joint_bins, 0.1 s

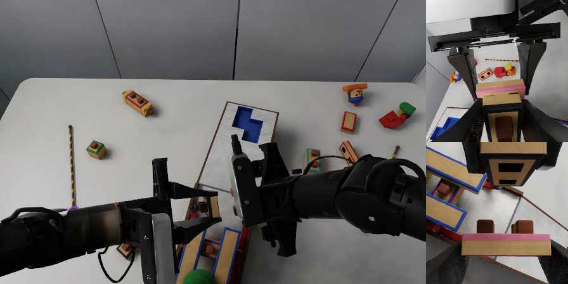R joints 52 72 -43 3 30 -57, 192 -53 186, 34 48 -80, 87 16 47, 63. L joints -43 69 -19 47 -40 -1, 164 12 218, 31 -91 -27, -86 -15 -49, 31. Camera -35 5 665, 58 1 -81, 1 -100 0

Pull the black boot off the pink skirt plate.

128 128 128 128 128 128 135 128 128 128 128 128 128 47
